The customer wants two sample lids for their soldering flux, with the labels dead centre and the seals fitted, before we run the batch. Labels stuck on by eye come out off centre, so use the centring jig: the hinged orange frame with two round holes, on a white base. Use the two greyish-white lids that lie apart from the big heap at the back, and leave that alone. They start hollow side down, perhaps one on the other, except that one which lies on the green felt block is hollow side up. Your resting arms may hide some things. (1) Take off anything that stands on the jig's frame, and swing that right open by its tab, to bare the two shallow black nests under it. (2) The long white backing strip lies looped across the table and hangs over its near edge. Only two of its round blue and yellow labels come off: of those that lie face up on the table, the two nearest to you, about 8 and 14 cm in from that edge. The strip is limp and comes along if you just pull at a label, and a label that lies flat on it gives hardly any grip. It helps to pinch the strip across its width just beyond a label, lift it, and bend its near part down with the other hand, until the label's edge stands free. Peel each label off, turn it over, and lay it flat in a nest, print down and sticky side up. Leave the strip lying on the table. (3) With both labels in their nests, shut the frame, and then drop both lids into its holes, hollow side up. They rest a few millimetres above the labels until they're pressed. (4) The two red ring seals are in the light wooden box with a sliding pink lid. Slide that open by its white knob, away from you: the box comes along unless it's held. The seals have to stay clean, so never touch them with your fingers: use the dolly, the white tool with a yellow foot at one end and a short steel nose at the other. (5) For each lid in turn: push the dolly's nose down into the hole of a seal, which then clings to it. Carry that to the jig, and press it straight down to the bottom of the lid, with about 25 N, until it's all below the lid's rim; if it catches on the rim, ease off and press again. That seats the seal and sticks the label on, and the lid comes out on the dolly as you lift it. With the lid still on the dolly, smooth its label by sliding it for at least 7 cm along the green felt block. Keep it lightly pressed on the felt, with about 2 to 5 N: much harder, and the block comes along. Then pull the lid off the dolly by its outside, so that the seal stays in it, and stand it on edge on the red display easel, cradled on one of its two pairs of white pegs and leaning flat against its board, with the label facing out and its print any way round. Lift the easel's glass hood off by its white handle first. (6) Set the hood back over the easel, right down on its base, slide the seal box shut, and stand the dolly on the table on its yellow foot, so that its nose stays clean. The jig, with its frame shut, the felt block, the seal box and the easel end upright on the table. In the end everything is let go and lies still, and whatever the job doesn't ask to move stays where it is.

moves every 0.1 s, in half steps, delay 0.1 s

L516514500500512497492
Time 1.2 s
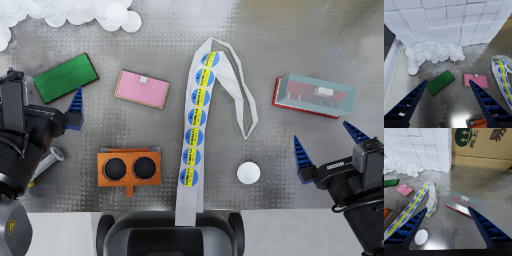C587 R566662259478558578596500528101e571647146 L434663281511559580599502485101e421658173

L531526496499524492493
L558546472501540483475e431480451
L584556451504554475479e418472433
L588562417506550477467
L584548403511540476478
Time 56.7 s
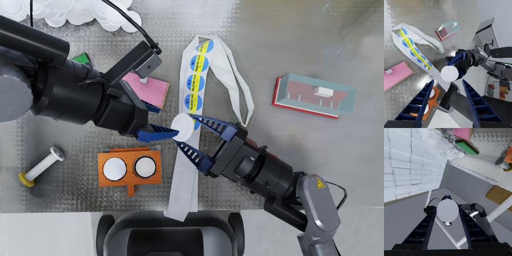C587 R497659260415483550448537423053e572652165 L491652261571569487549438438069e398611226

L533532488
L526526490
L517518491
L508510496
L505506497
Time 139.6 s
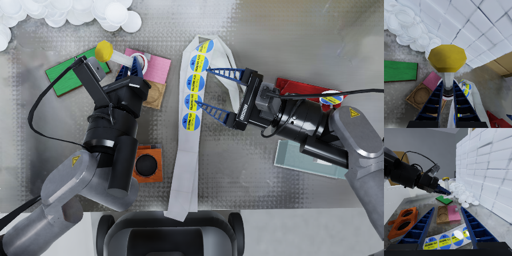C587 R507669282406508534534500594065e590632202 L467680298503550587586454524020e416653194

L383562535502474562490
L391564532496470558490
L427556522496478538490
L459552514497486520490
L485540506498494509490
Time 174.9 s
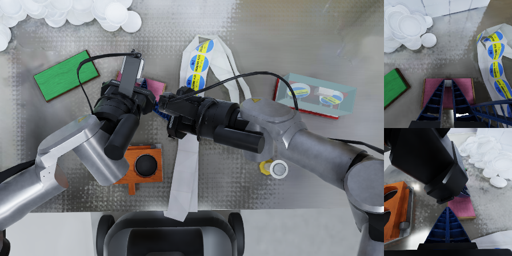C587 R478706276419555522526500597000e568618230 L472705292517576563596500473016e408640211

R507508498 L498502496500500500513
R507508498 L500502497500500500511
R507508498
R507508498
R507508498
R507508498
R507508498
R507508498
R507508498
R507508498
R507508498
R507508498
R507508498
R507508498
R507508498
R507508498
R507508498
R507508498
R507508498
R504496501 L498484499
R502484501 L498468499
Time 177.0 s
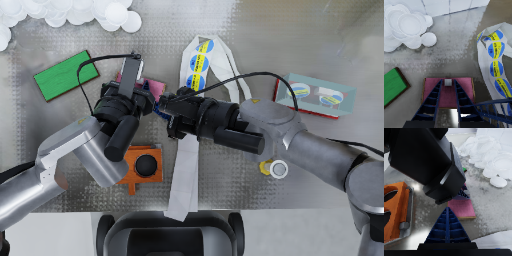C587 R478706276419555522526500596000e569618229 L472705291517576563596500473028e407640211

R513462500501500498514 L490434503500500500513
R520440500502500501509 L483410505500500500513
R550428498502500501529 L479404507503500500522
R571424494502500501523 L478412506502500501515
R578428495500500500534 L483438505500500500513
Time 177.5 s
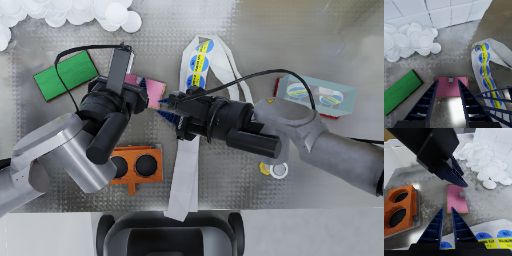C587 R485695274420556522527500596023e577609229 L469688291517576562596500473050e402634213

R569430493500498500523 L489456507501500498506
R549448495502498501519e545462472 L493482502
R530464498502500501509e534484476 L496492502
R510482497
R503492500
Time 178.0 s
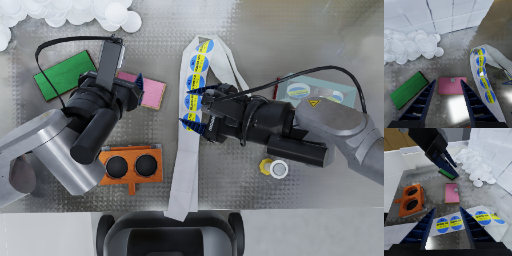C587 R499683273420556522527500596058e589597224 L467680291518576562596499473059e399631215

R498496499
R498496499
R497496500
R499496502
R499496502
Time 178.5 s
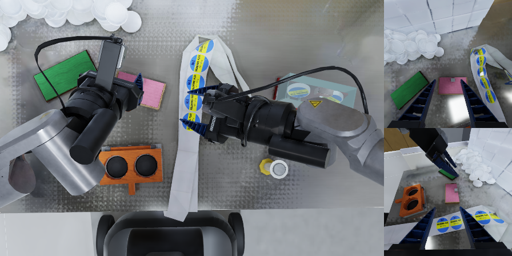C587 R499683273420556522527500596059e589597223 L467680291518576562596499473059e399631215

R499496502
R497496500
R497496500
R497496500
R498496499
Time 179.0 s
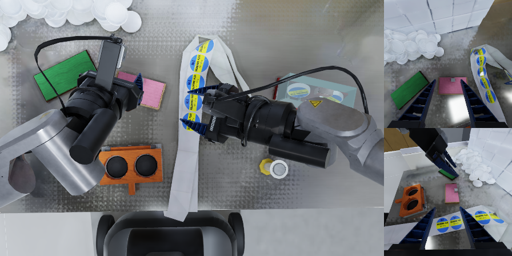C587 R499683273420556522527500596059e589597223 L467680291518576562596499473059e399631215

R500496500
hold
hold
hold
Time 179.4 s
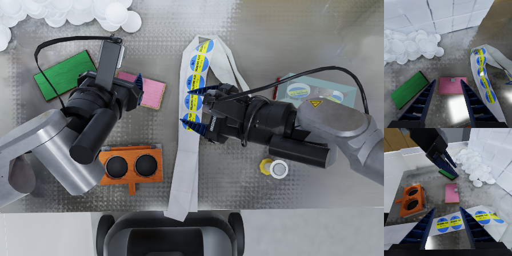C587 R499683273420555522527500596059e589597223 L467680291518576562596499473059e399631215

done
